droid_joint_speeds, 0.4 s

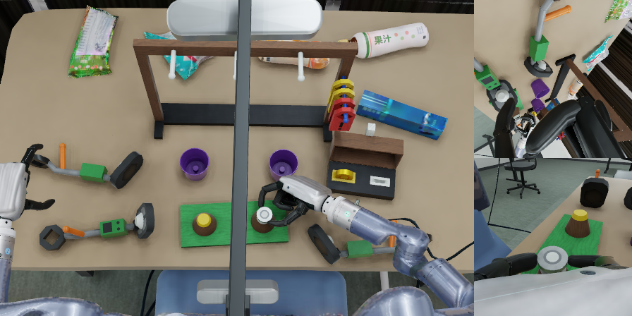R joints 10 -104 51 -79 156 26 110, 294 -58 64, -43 82 -37, 89 46 0, 32, tips -11 91 131, -25 113 150, -27 73 96, -43 81 86, -57 79 69. L joints -5 -70 -4 -91 86 89 3, 331 389 179, 50 -63 -59, 83 16 53, 99, tips 29 60 145, 40 150 147, 37 72 86, 53 78 76, 67 77 62. Camera -72 0 1278, 38 0 -93, 1 -100 0

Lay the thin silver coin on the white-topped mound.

[0.00, -0.08, 0.02, 0.11, -0.01, 0.06, -0.06, 0.50, 0.000, 0.000, 0.000, 0.000, 0.004, 0.001, 0.000, 0.000, 0.000, 0.000, 0.000, 0.000, 0.000, 0.000, 0.000, 0.00, 0.00, 0.00, 0.00, 0.00, 0.00, 0.00, 0.00, 0.000, 0.000, 0.000, 0.000, 0.000, 0.000, 0.000, 0.000, 0.000, 0.000, 0.000, 0.000, 0.000, 0.000, 0.000]
